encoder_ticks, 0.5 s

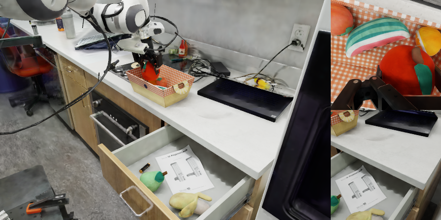R joints 31 48 -2 -70 -2 132 11, 714 392 305, 22 7 -97, -34 94 -1, 71. Camera 179 -447 695, 51 69 -51, 81 -59 0
2398,2593,2026,1248,2023,3545,2176,71

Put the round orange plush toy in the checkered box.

2393,2642,2030,1254,2024,3607,2174,36
